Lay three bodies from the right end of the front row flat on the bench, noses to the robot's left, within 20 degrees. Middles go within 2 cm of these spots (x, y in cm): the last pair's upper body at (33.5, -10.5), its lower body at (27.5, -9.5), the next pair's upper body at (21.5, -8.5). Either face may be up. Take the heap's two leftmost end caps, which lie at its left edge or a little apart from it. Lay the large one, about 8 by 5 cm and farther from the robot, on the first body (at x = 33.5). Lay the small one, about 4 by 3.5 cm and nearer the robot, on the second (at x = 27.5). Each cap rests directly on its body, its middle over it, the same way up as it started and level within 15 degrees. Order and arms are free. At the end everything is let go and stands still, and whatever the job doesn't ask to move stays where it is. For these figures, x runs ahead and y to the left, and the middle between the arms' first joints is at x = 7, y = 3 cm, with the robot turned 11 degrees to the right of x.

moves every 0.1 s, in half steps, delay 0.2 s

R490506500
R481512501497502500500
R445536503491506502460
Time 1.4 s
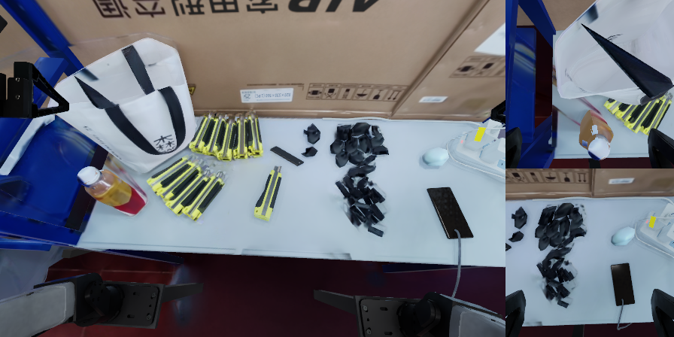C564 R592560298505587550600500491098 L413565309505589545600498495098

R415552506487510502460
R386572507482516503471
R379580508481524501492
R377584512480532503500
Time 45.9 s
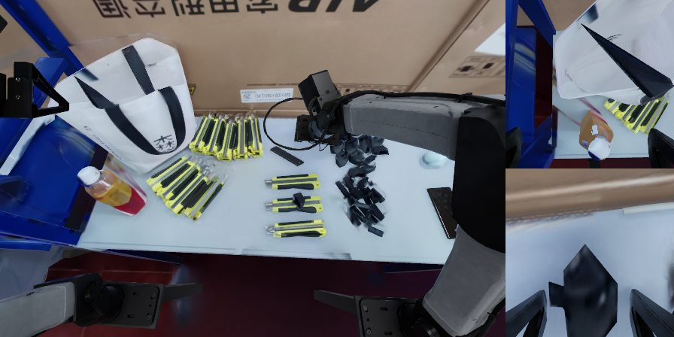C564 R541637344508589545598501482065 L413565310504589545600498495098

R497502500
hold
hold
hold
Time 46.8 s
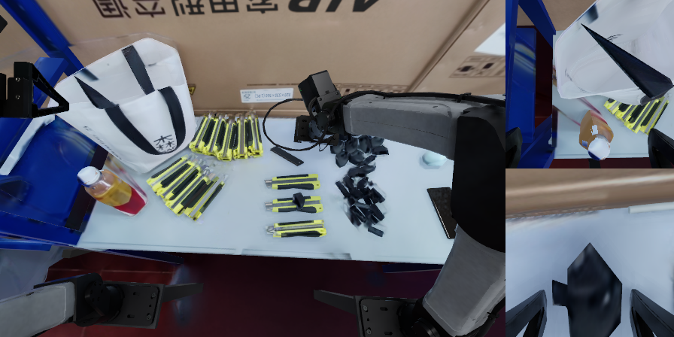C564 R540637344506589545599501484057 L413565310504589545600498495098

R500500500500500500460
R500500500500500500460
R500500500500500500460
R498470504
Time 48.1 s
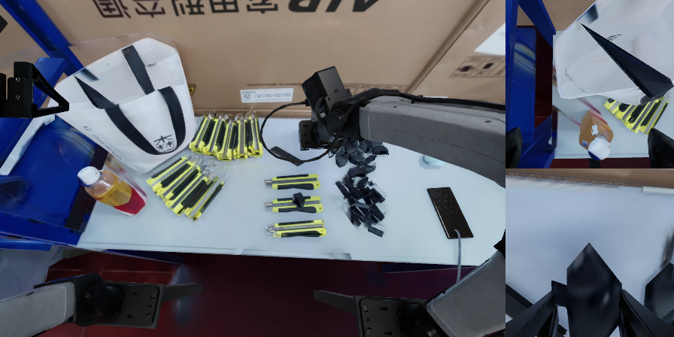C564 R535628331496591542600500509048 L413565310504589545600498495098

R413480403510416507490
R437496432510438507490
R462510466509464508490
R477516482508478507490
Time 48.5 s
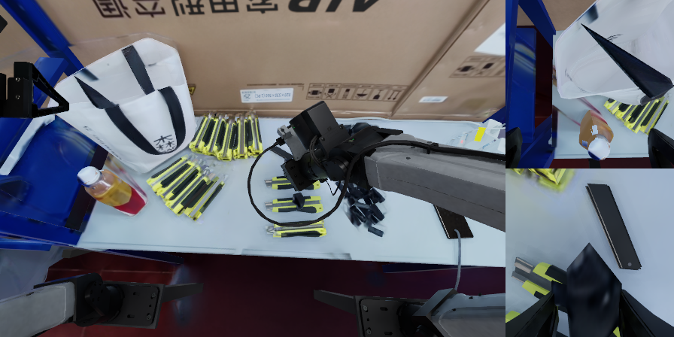C564 R522628309477591534584501554048 L413565310504589545600498495098

R479504495509488508490
R478496501509492508490
R480492500508494507490
R482492499504494505490
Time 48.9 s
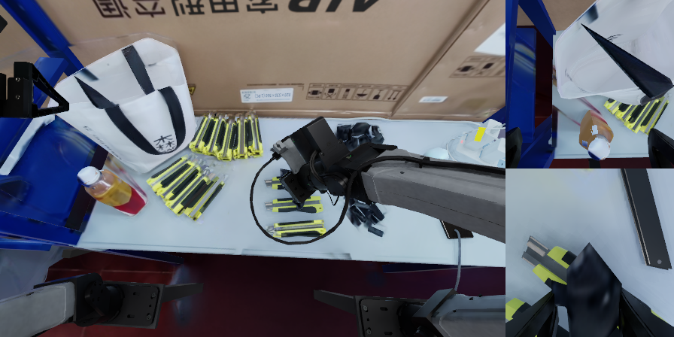C564 R520632306473590533578501562048 L413565310504589545600498495098

R484492495504494505490
R484492495502494503490
R485492494502496503490
R485492494
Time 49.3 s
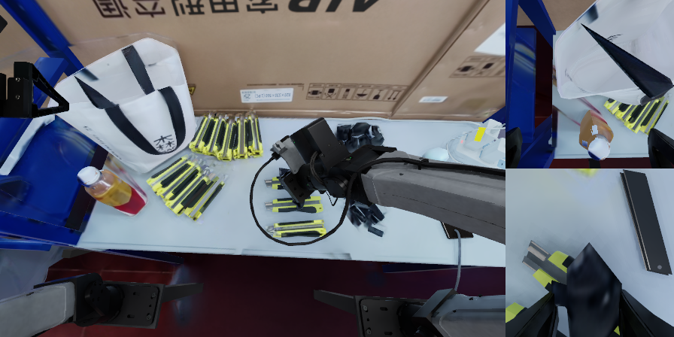C564 R520632307472590534578501563048 L413565310504589545600498495098

R489492496
R494492499
R497494500
R498494501
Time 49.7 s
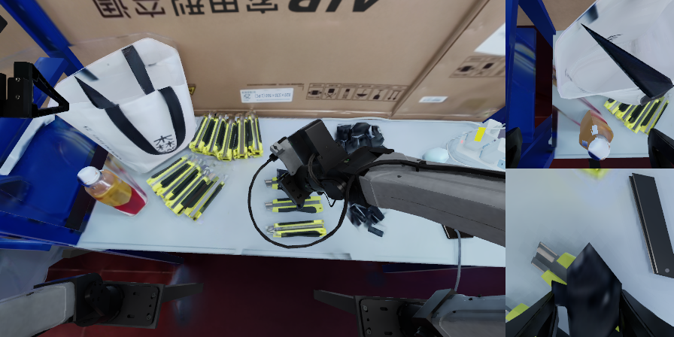C564 R518632306471589534577501564048 L413565310504589545600498495098

R498494501
R498494501
R498494501
R498494501
R500494500
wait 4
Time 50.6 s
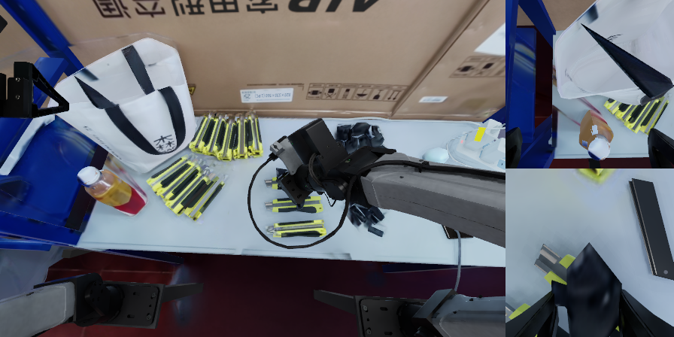C564 R518631306470589535577501564048 L413565310504589545600498495098

hold
R500508500
R500514500
R500514500497500500516
R500512500497500500516
R500510500497500500515
R501510502
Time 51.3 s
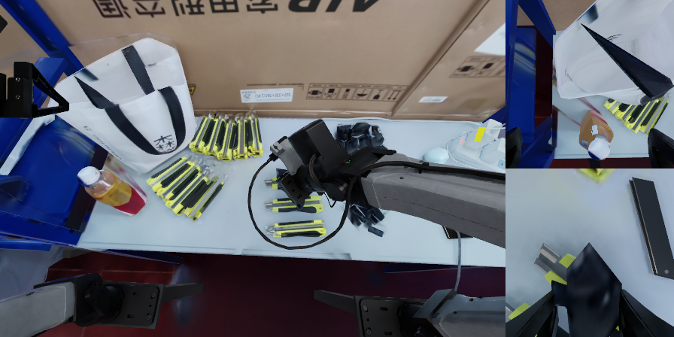C564 R518632306469589535576501564054 L413565310504589545600498495098

R501510502
R501510502
R499488506
R496464511
R496446511
R494432509
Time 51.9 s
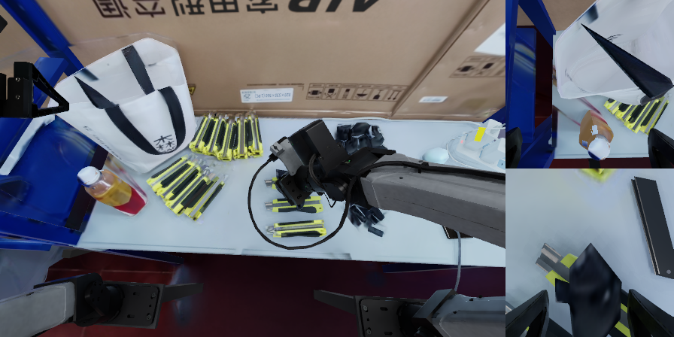C564 R518631306469589534576502565062 L413565310504589545600498495098

R506428498
R510420490
R515418486
R517422482
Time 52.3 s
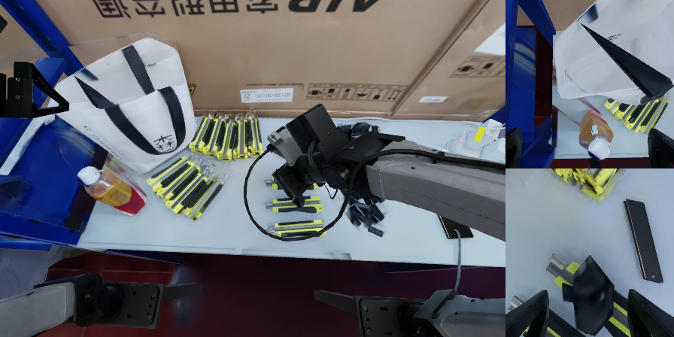C564 R517624307469589534576502565062 L413565310504589545600498495098

R519440481
R517452482
R512468489
R508476494
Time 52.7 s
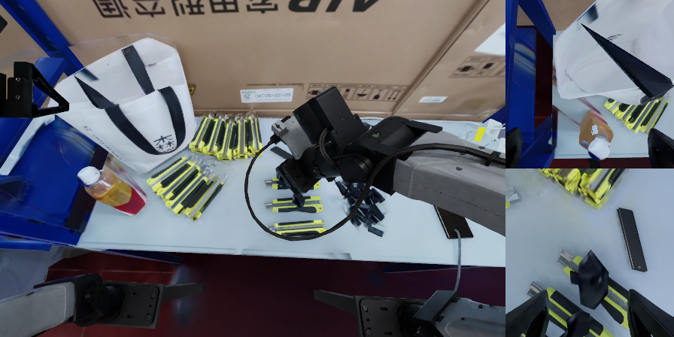C564 R518614305469589534576502565062 L413565310504589545600498495098

R506478498
R503478500
R502476503
R501476504
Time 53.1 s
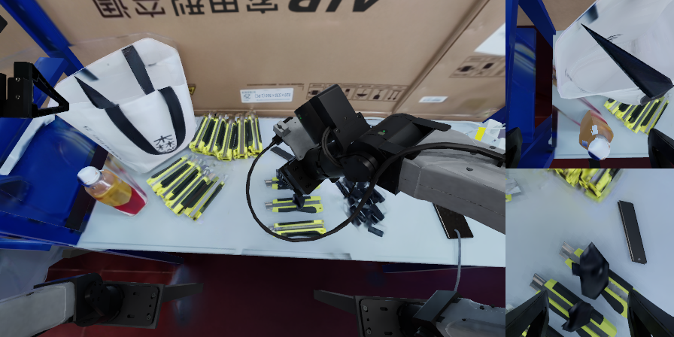C564 R519613304470590532576502565062 L413565310504589545600498495098

R501478504
R500486503
R500496500
hold
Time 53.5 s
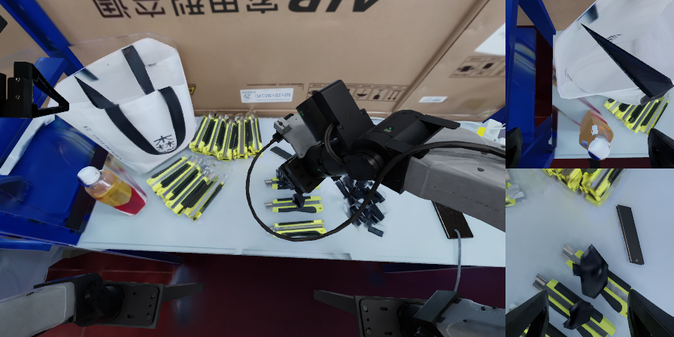C564 R519611304469589534576502565062 L413565310504589545600498495098

hold
hold
hold
hold
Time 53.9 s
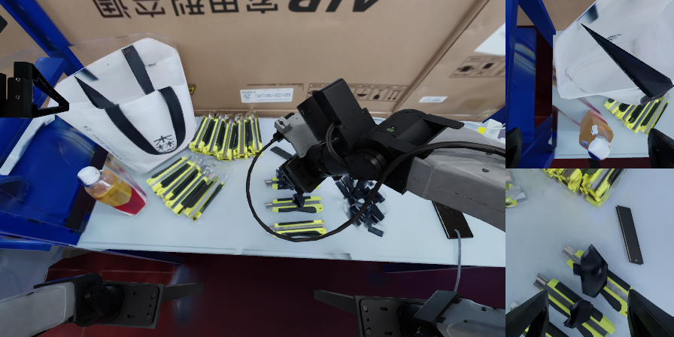C564 R519610304469589534576502565062 L413565310504589545600498495098

hold
hold
hold
hold
